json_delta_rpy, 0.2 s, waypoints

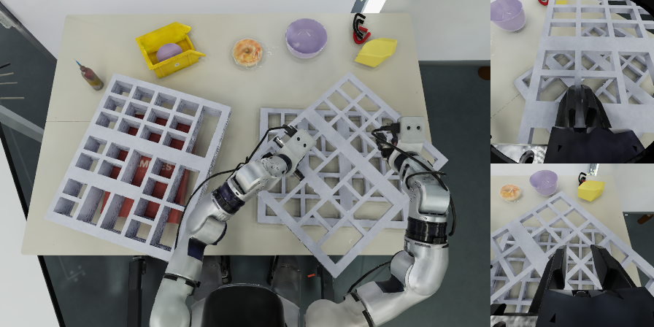R 406 -326 197, 77 2 -63, 3 -100 0, 34. L 387 -134 133, 52 -56 -65, -73 -68 0, 8. Camera 149 2 880, 26 1 -97, 1 -100 -1

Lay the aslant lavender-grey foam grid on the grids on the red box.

{"right": {"position": {"x": 0.0, "y": -0.1, "z": 0.0}, "rotation": {"roll": 0.0, "pitch": -0.1, "yaw": 0.0}}, "left": {"position": {"x": 6.4, "y": 6.7, "z": 29.5}, "rotation": {"roll": -1.6, "pitch": -0.4, "yaw": 0.9}, "grip": 0.00}}
